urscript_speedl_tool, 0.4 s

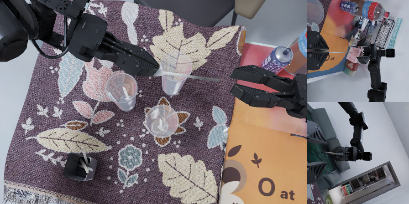R 179 591 197, -98 -9 20, 14 41 90, 40. L -5 595 230, 88 37 -31, -15 -40 -90, 5. Camera 923, 0 97 25, 100 0 0

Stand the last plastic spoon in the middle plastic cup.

speedl(in_tool([-0.008, 0.000, 0.086, -0.03, 0.03, -0.02]), a=5) # right
rq_move(197) # right
speedl(in_tool([0.000, -0.001, -0.001, 0.00, 0.00, 0.00]), a=5) # left
rq_move(255) # left
